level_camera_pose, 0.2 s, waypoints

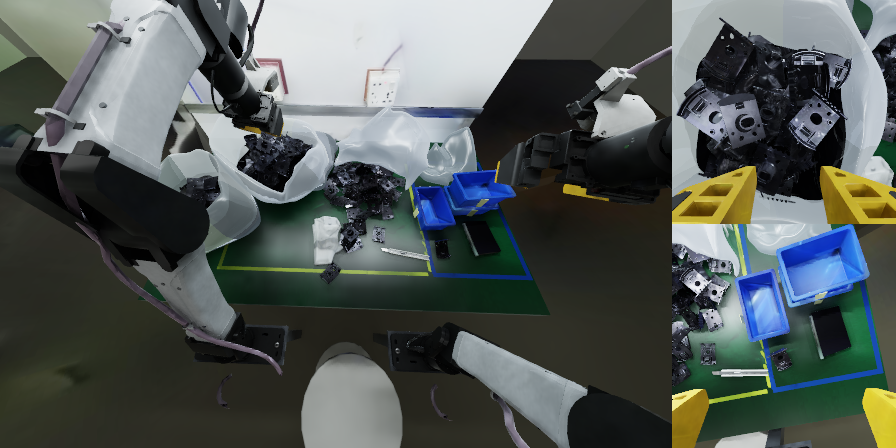R 325 235 205, 8 89 45, 98 2 -21, 94. L -172 289 420, 6 92 39, 97 3 -23, 38. Camera 536, -1 88 48, 100 1 0
R581559301508589545598502479094 L457572355506592539597503477038

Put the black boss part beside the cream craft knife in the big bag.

R586559299512589544596502471094 L466570351509591541595505469038
